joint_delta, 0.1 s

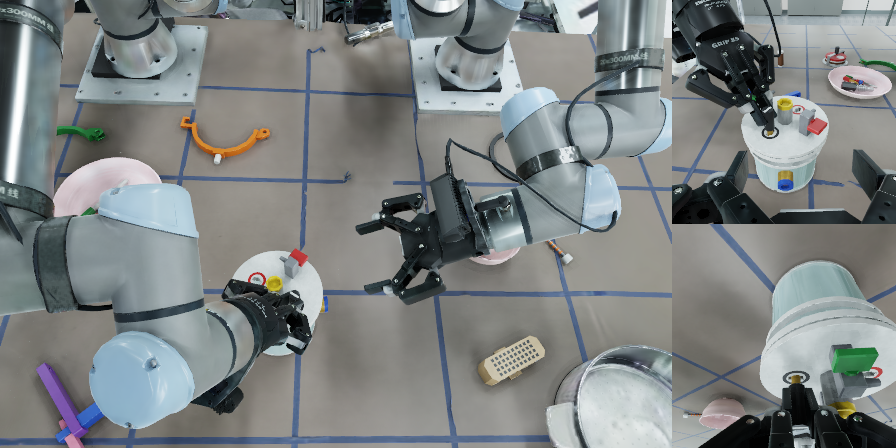R joints 100 -41 47 -68 -64 39, 632 -13 155, -51 36 -78, -59 -81 1, 15. L joints -81 -111 -111 -55 26 98, 580 85 192, 9 -89 -44, -99 -10 1, 88. Camera 876 14 801, -50 5 -86, 1 100 5

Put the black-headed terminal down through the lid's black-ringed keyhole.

R500502504495500500485
